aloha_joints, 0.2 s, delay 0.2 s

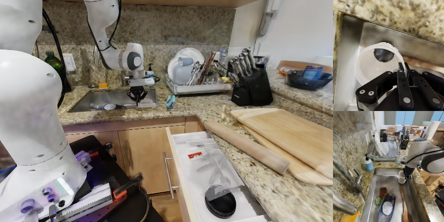R joints 19 19 9 -130 -2 148 -42, 463 258 151, -4 2 -100, -94 34 4, 7. Camera 40 -432 508, 62 63 -46, 71 -70 0
[0.339, 0.334, 0.154, -2.273, -0.033, 2.584, -0.727, 0.08]

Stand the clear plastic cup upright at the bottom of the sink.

[0.363, 0.340, 0.128, -2.282, -0.091, 2.618, -0.677, 0.01]
